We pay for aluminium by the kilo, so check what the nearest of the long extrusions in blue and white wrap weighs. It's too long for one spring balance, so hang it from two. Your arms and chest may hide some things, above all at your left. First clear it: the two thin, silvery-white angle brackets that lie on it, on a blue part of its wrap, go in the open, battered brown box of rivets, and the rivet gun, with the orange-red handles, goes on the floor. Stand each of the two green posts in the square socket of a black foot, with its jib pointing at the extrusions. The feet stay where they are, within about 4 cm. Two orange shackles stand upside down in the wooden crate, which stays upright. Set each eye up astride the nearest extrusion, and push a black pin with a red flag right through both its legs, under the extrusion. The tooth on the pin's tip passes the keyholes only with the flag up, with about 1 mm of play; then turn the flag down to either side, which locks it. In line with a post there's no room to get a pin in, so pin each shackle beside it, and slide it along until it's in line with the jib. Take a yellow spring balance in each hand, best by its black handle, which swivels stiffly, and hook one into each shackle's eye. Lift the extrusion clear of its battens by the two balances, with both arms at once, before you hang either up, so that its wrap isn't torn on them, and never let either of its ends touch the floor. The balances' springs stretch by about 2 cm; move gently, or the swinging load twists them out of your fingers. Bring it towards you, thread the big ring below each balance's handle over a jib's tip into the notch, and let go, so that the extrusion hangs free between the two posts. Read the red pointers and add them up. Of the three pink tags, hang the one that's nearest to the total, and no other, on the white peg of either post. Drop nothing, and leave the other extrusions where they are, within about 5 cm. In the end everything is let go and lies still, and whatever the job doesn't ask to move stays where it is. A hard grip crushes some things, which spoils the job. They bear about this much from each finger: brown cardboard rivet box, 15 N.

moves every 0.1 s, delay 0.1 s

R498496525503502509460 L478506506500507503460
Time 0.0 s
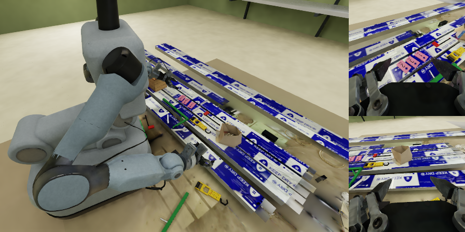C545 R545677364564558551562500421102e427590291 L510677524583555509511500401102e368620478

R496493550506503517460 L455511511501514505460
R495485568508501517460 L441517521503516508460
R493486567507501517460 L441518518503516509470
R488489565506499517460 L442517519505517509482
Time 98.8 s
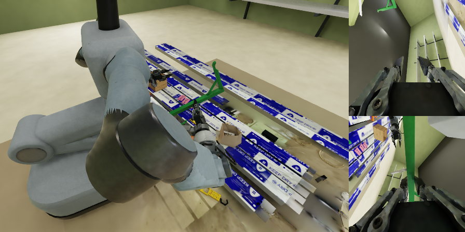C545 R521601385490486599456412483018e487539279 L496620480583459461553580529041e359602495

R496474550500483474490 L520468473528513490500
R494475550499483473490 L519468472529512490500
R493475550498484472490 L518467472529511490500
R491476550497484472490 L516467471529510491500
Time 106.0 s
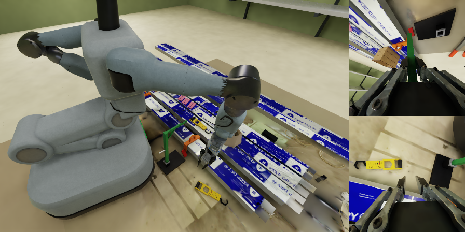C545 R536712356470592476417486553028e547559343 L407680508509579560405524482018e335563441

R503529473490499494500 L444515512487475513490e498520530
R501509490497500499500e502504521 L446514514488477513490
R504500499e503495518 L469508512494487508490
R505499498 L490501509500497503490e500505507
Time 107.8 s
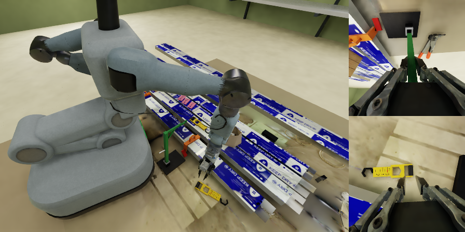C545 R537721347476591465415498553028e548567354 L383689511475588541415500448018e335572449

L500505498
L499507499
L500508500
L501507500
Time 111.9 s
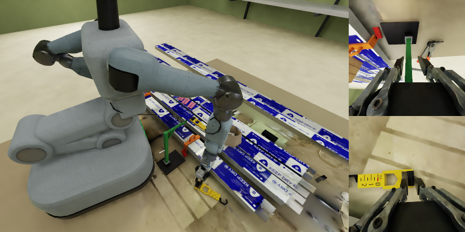C545 R532734342476591466416498555018e546576362 L386694505475588540415500448039e336577449

hold
hold
hold
R500485500 L516490494491501490489
R500471500 L532480489482503481489
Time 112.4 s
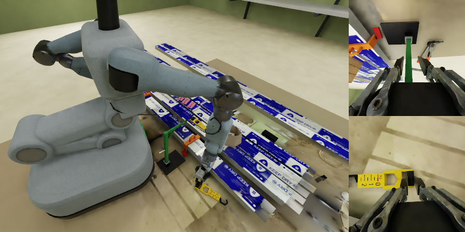C545 R532733342475591466416498555018e546575361 L388694503478590537415500448038e336575450

R500464501 L536469497482504479492
R497464501e506463505 L535470496482503479500
R496478501e503477512 L535472497482502480500e497472514
R498492501 L535474497481501481500e498484520
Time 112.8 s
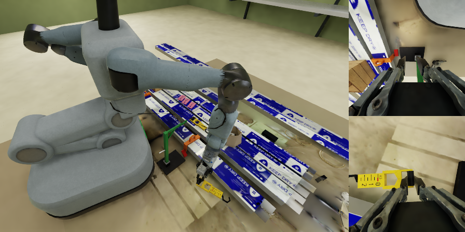C545 R533720342476591466417498555018e549564360 L405684497510599507415512449029e333561453

R497499500 L536476499479499482500
L536478499478496484500
Re500499513 L540481502477494486500
Re500499514 L543483500476493487500
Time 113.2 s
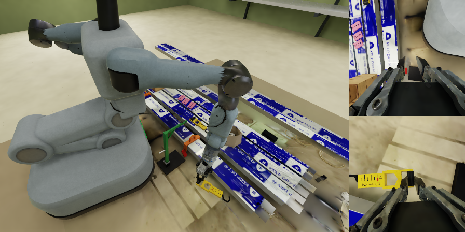C545 R532719342475591466417498555018e549562363 L423673492537589474421516441029e333560464

L546485501476491490500
L548487499474489492500
L551489497474487495500
L551493498474485498500
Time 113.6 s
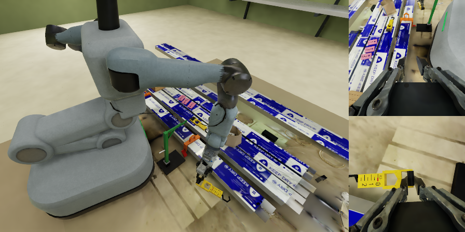C545 R532719342475591466416498555018e549562365 L444665490555567451432502426029e338571481

L555495496475484502500
L556498495476483505500
L559500493479483508500
L559504492481483512500
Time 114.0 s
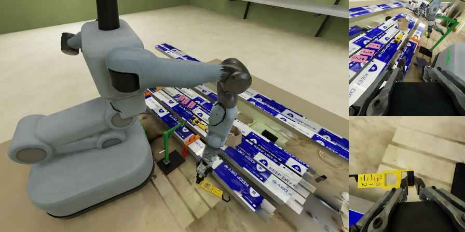C545 R532719342476591466416498555018e549562366 L468662488566551445454470417029e346584492

L560507490485484516500
L560509487488485518500
L559512484493486520500e541525534
L558516483497486522500e554500566
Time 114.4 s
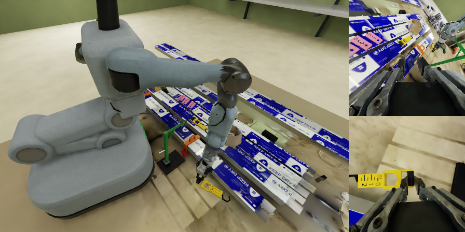C545 R532719342475591466416498555018e549562366 L492667485567557452488445417029e359599499

L552526480502488527500e573494577
L550535477505488531500e594511563
L548543474509486534500e609533538
L547550474513485536500e623553508
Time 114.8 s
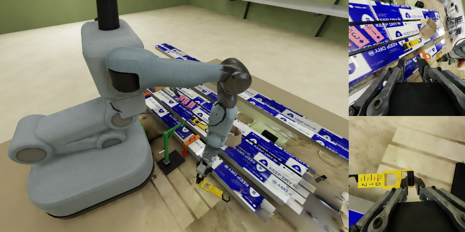C545 R532719342475591466416498555018e549562366 L511674479557574463518445418029e382603517

L546555470517485538500e635561484
L546558465521485539500e648557465
L546558461523486539500e656544450
L545555460524486537500e655525436
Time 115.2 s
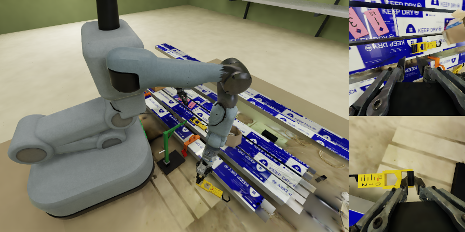C545 R532719342475591466416498555018e549562366 L526692473531594485551470419029e415619513

L530532474516492524500e601507455
L511510494506499507500
L496507517503498502500
L498503503
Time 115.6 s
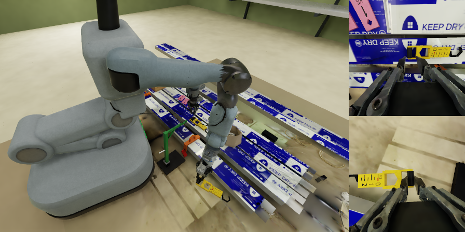C545 R532719342475591466416498555018e549562366 L535702464506600504563499422029e449624499

hold
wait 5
L499507499506500494500
L498513498511500487500
L493516490511501485500e478505503
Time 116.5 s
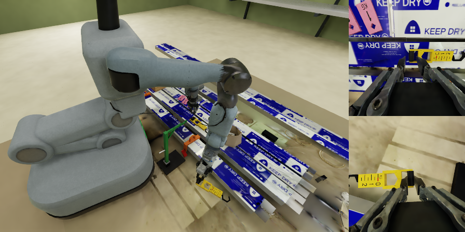C545 R532719342475591466416498555018e549562366 L536704466513599511564500423029e447625499

L494515490511501485500e481505502
L498515495507502491500
L500518496
L505514505
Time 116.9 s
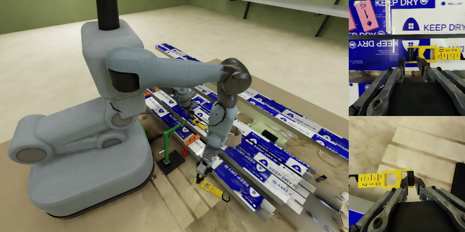C545 R532719342475591466416498555018e549562366 L534711463529593522562499422029e440627499

L504511504
L504506502
L504503501
L502502500500500500476
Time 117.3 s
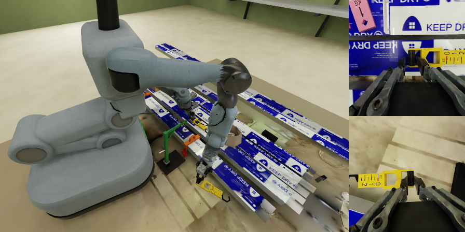C545 R532719342475591466416498555018e549562366 L536715465529593522562499422029e441627498

L500502500500500501477
L499500501500499501486
L499500501500499500489
L499500500500500500489
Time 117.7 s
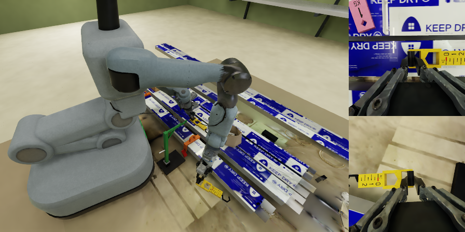C545 R532719342475591466416498555018e549561366 L536715465529593522563499422018e441627498

L499500500500500500489
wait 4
R503486522501513499490 L500479501
R505473544502526498490 L499457501
R511468556504529497490 L497451516504509496490
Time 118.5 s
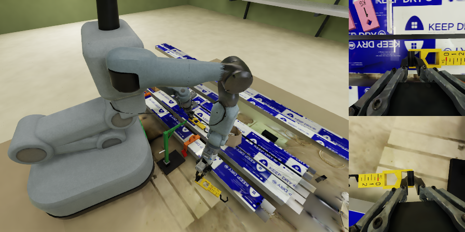C545 R532716347471591470425498566018e549558365 L534711466527594523563501422018e439626501

R509468554504529498490 L489459531508518494490
R508467552504529499490e499470500 L473473546512523495490
R510467553504529499490e498471502 L470478545512525494490
R512468551503528498490 L465480544511524495490
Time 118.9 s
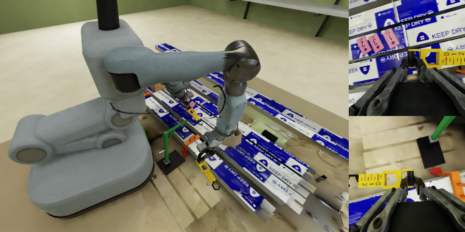C545 R535702371464593490462495592018e549546362 L527697481540588527541509409018e428615517

R511469551504528498490 L462480542511524497490
R511470553505528498490 L461477540510523498490
R511470553505528499490 L459477539509521498490
R511472554505528499490e496485481 L459476538509520498490e452434519
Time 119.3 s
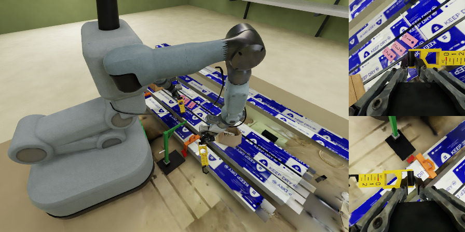C545 R539690393466594511504490599018e548536360 L511690501552582525510523403018e407592534

R513474555506528498490e497489478 L457477536509519500490
R513477558508528497490 L455478536508518500490
R513480559509528496490 L456477536508518500490
R513488559511527495490 L452480537508517501490
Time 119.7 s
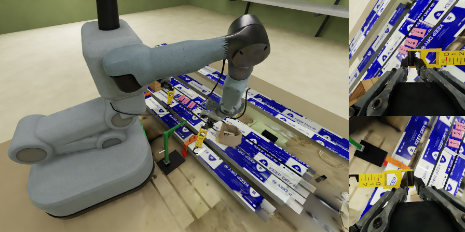C545 R546680416480593531545480587018e547532354 L494680518560578519483536408018e390563538

R514495559513526494490e503521485 L453480537507516500490
R514510556517522492490e506541486 L452482539508516500490
R513521554520520490490 L451483543509516500490
R504517529511511495490 L451486544510515499490
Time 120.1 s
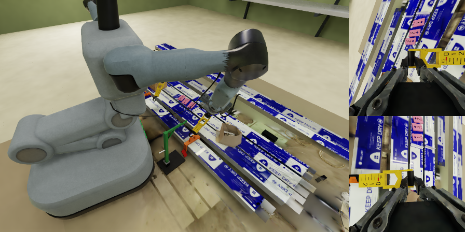C545 R555680441507584554568457559018e548540350 L475671532565575511461546420018e381538534

R498507507502503500490 L451489548511514499490e506468494
R504498503 L453496550513514497490e510485501
R502498502 L456501555516515494490
R501499501 L464514558519513491490
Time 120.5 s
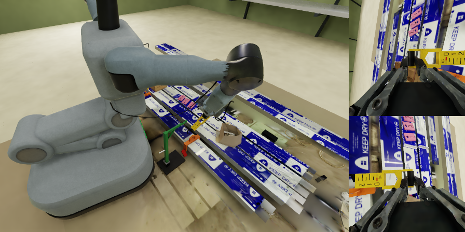C545 R555684445512581558571452552018e549548351 L458666550572569508448561440018e382528532

R501499501 L471525562521511488490
L484519537512506493490
L489509517505501500490
L500498504
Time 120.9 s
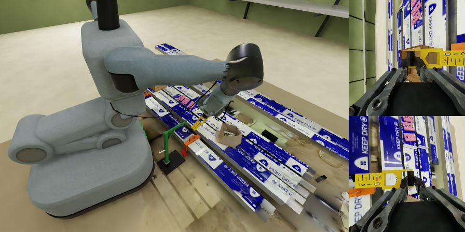C545 R555683445512581558571452552018e549548351 L448673568581558511450578461018e383541536

hold
hold
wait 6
R503505497502500498490 L504507494501501498490
R505510494504500495490 L509513488502503495490
